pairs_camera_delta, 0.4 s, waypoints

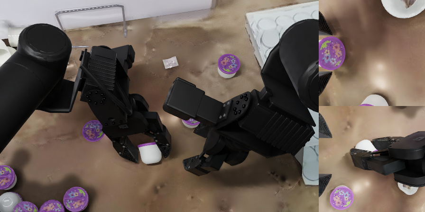R 68 72 758, -32 25 91, 36 -86 36, 57. L -18 95 832, 32 59 74, 95 -19 -25, 58. Camera 828, 0 -39 -92

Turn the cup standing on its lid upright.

R: position x=+0 y=+0 z=+0 rotation rx=+0.0 ry=+0.0 rz=-0.1 grip=+1 | L: position x=+0 y=-1 z=-1 rotation rx=+0.0 ry=+0.2 rz=+0.5 grip=-16
